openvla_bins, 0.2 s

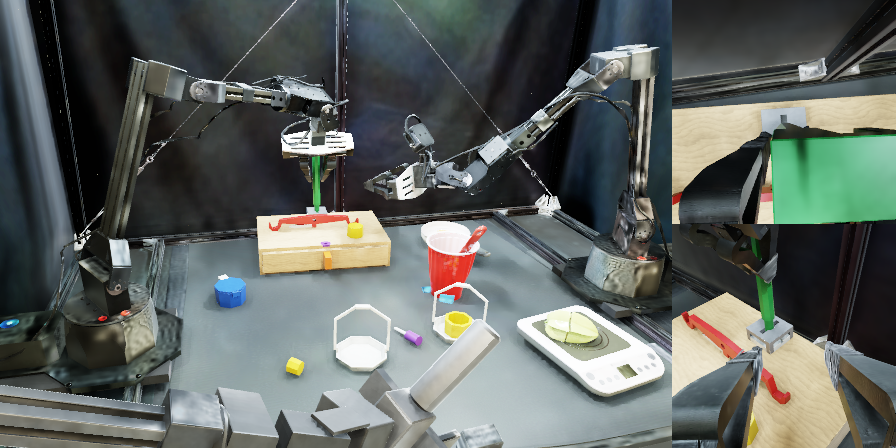R 81 -90 1123, -80 -7 60, 58 -31 75, 37. L -44 -106 1177, -7 55 83, 99 -6 12, 16. Camera 525, 1 -92 -39

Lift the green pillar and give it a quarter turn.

128 128 128 128 128 128 153 128 128 128 128 126 128 0
